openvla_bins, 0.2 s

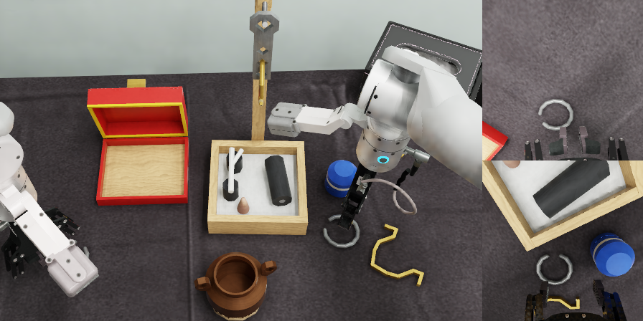R 168 67 905, -5 54 84, 44 -74 51, 60. L -275 134 859, 2 58 82, -71 58 -39, 17. Camera 838, 0 -56 -83

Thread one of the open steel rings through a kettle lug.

127 128 128 127 128 127 212 128 128 128 128 128 128 61
